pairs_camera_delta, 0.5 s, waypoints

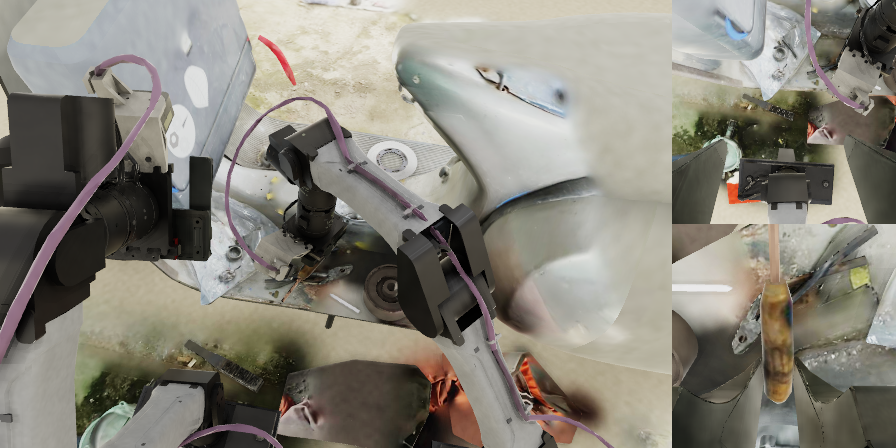R -28 47 848, -13 72 69, -83 -45 31, 22. L -189 3 550, 6 -21 98, 100 7 -5, 87. Camera 811, 0 -55 -84

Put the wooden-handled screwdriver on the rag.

R: position x=+6 y=+28 z=-28 rotation rx=+0.2 ry=+6.4 rz=+10.2 grip=-22 | L: position x=+0 y=+0 z=+0
